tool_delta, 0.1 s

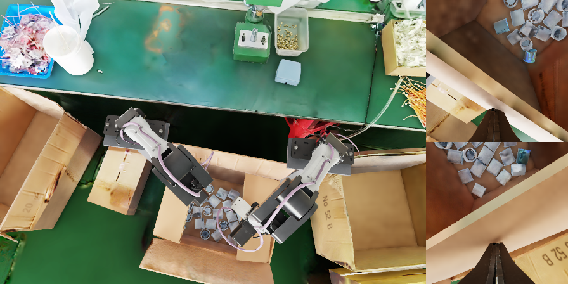R 151 1182 -2, 5 100 2, 62 -4 78, 0. L -114 1188 131, -9 100 3, 46 7 -89, 0. Camera 1702, 0 97 25, 100 0 0

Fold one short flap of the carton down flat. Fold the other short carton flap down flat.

R515483526504502498500 L521522523493506500500
